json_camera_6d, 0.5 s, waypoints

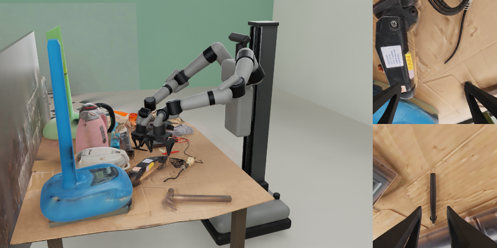R -259 122 1968, -14 91 40, -41 31 -86, 35. L -121 127 1627, 0 94 34, 91 14 -39, 89. Camera 813, 0 -94 -34
{"right": {"position": [-0.259, 0.122, 1.968], "rotation": [0.902, 0.278, -0.329, -0.409, 0.312, -0.857], "gripper": 0.035}, "left": {"position": [-0.121, 0.127, 1.627], "rotation": [0.417, -0.311, 0.854, 0.909, 0.143, -0.392], "gripper": 0.089}}

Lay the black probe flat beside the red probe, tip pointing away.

{"right": {"position": [-0.257, 0.135, 1.973], "rotation": [0.906, 0.274, -0.324, -0.403, 0.319, -0.858], "gripper": 0.036}, "left": {"position": [-0.121, 0.127, 1.627], "rotation": [0.416, -0.315, 0.853, 0.909, 0.142, -0.392], "gripper": 0.090}}
